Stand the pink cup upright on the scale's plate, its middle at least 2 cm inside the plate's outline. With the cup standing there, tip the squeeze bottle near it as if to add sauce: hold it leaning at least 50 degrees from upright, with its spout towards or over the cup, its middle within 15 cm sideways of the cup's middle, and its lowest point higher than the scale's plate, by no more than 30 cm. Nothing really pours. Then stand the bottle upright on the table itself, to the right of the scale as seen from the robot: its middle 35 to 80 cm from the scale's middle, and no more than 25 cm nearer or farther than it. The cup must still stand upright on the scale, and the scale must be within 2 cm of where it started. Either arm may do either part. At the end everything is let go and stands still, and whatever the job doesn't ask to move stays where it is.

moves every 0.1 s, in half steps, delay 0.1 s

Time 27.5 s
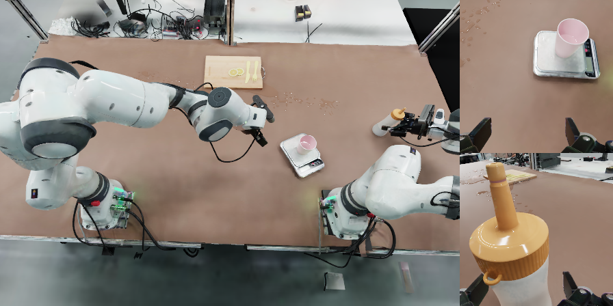C566 R690741406432551553563504578085e697639281 L531712369545588515546491412085e406602324

R497484524514504502500
R497484524514504502500
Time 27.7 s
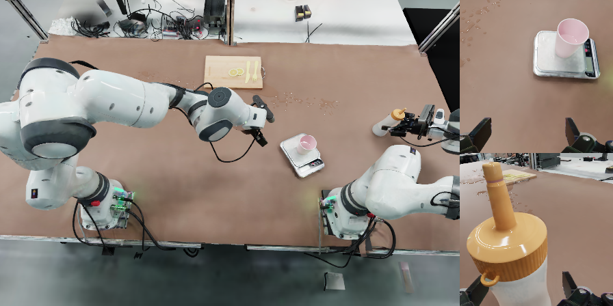C566 R691741406432551553563504578085e697639281 L531712369545588515546491412085e406602324

R497484524514504502500
R497484524514504502500
R497484524514504502500
R495484522512504504500
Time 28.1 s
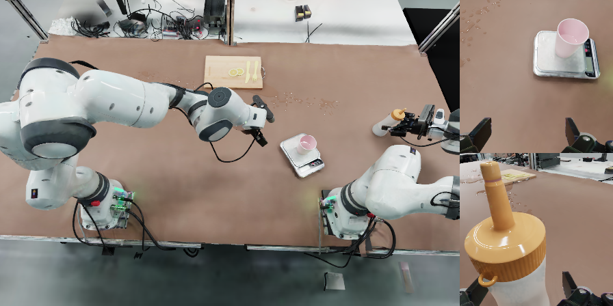C566 R691741407432550554563502578085e697640281 L531712369545588515546491412085e406602324

R510474504510504504500
R527466483506502504500
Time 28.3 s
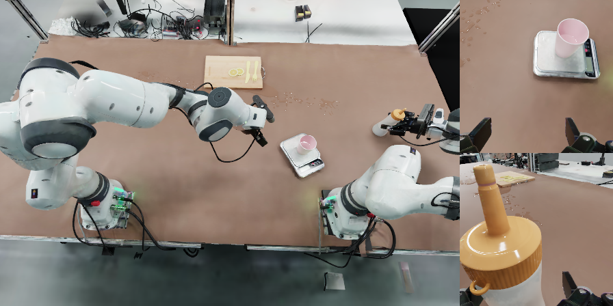C566 R690741409432548555563501578085e698641280 L531712369545588515546491412085e406602324

R555450458
R572438437
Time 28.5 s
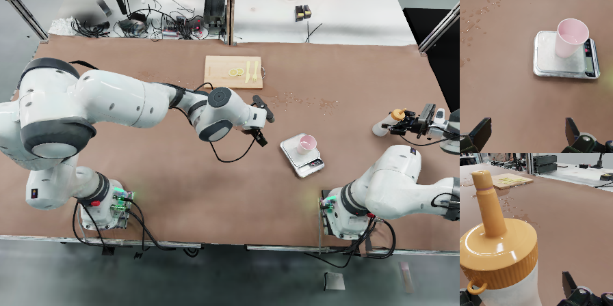C566 R693739408432548556564500577085e697642278 L531712369545588515546491412085e406602324

R576426429
R572422427
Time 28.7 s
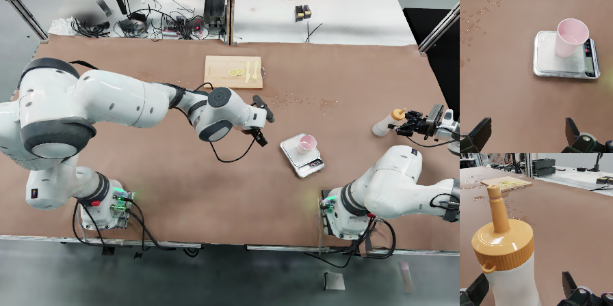C566 R700735404432546558565499576085e695641275 L531712369545588515546491412085e406602324

R552422438
R536426449
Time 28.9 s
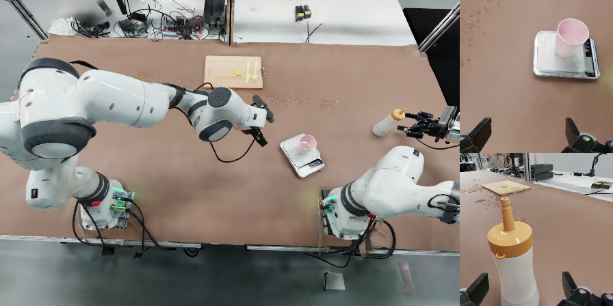C566 R705729399433545559565498576085e694640272 L531712369545588515546491412085e406602324

R519436463494496498500e472456487
R507444472492496498500e474456493
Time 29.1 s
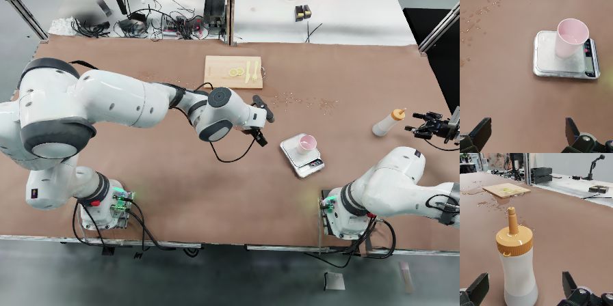C566 R708725397433544559565497576085e692639270 L531712369545588515546491412085e406602324

R499460478490498500500
R493476480490498500500
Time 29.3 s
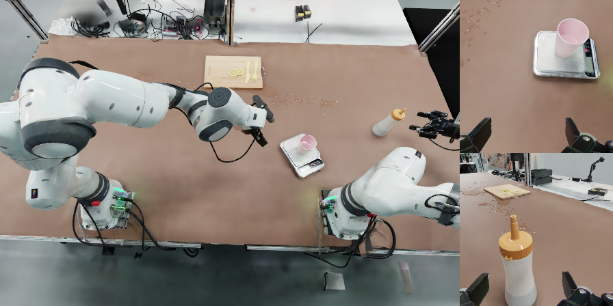C566 R709721397433544559565496576085e691638269 L531712369545588515546491412085e406602324

R491486480490498500500
R489490482490498500500
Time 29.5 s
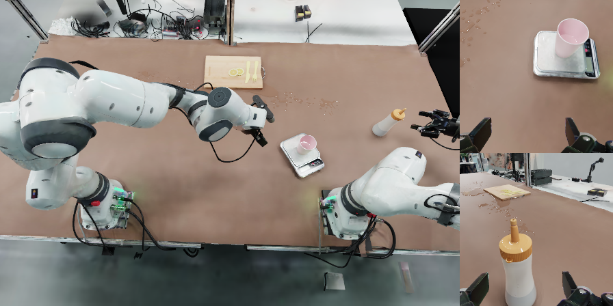C566 R709721396433545559565496576085e691638269 L531712369545588515546491412085e406602324

R489490482490498502500
R489490482490498502500
R489490482490498500500
R489490482490498500500
R489490482490498500500
R489490482490498500500
R489490482490498500500
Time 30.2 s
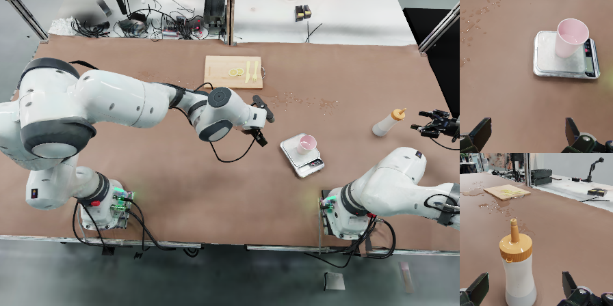C566 R709721396433545559565497576085e691638269 L531712369545588515546491412085e406602324

R491492484492498500500
R492494486494498500500
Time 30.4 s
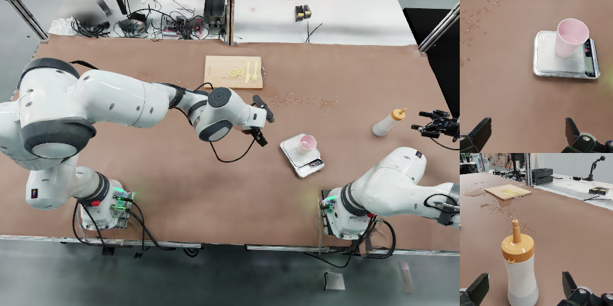C566 R709720395432546557564498577085e690636269 L531712369545588515546491412085e406602324

R494496492
R492498496
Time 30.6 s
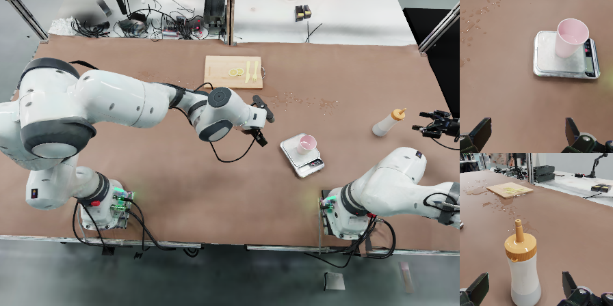C566 R709720394432547556564499577085e690635269 L531712369545588515546491412085e406602324

R492498500
R492498500
